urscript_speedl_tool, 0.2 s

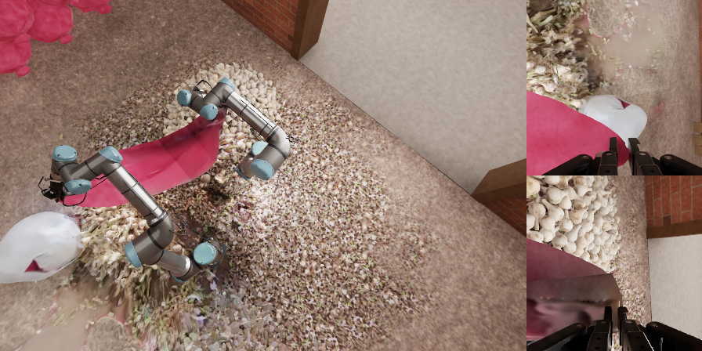R -223 1360 798, 49 77 41, 58 -64 50, 9. L -924 1198 207, -53 72 -45, -56 -69 -46, 15. Camera 1927, 0 97 25, 100 0 0

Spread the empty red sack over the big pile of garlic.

speedl(in_tool([0.032, 0.045, 0.028, 0.03, 0.01, 0.00]), a=5) # right
rq_move(255) # right
speedl(in_tool([-0.004, -0.008, 0.017, 0.03, 0.02, -0.03]), a=5) # left
rq_move(255) # left
